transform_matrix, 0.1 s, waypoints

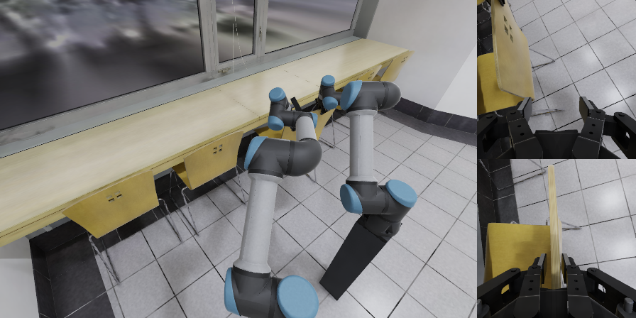R 690 -757 85, 17 -35 -92, -95 19 -25, 20. L 629 -374 169, 1 -55 -84, -89 38 -25, 60. Camera -70 564 941, 58 -46 -68, -62 -78 0
right matrix: -0.258 -0.950 0.174 0.690 -0.919 0.186 -0.346 -0.757 0.297 -0.249 -0.922 0.085; gripper: 0.020
left matrix: -0.453 -0.891 0.006 0.629 -0.747 0.377 -0.548 -0.374 0.486 -0.253 -0.837 0.169; gripper: 0.060

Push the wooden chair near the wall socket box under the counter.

right matrix: -0.242 -0.954 0.179 0.727 -0.916 0.163 -0.367 -0.769 0.321 -0.253 -0.913 0.087
left matrix: -0.454 -0.891 0.006 0.629 -0.747 0.376 -0.549 -0.373 0.487 -0.253 -0.836 0.171
